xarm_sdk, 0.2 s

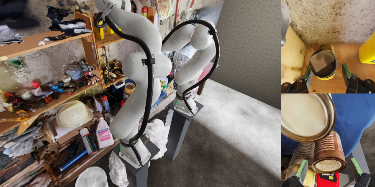R 322 -169 135, 4 35 -94, -96 -26 -14, 86. L 522 83 682, 71 11 -70, 8 -99 -7, 60. Camera -425 614 976, 54 -52 -66, -69 -72 0
right.set_servo_cartesian([322.4, -168.8, 135.2, -171.5, 18.9, -72.0])
right.set_gripper_position(850)
left.set_servo_cartesian([521.9, 83.3, 682.5, -173.9, -45.6, 0.3])
left.set_gripper_position(598)

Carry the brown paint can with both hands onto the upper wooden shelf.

right.set_servo_cartesian([322.3, -168.9, 135.1, -171.5, 18.9, -72.0])
left.set_servo_cartesian([488.7, 79.8, 718.7, -173.7, -45.3, 0.2])
left.set_gripper_position(595)
